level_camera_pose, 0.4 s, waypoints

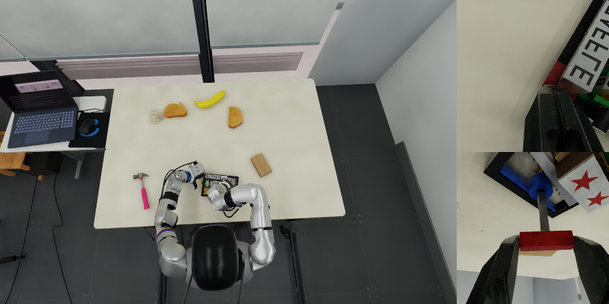R 12 1016 213, 34 88 33, -63 -5 77, 44. L -123 1080 283, 61 74 30, 43 1 -90, 0. Camera 1104, 0 94 35, 100 0 0
R503754303534588533437495577044 L469770321561574530543501410000

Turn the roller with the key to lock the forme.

R503755303534588533437495577032 L469771320560574531544502410000
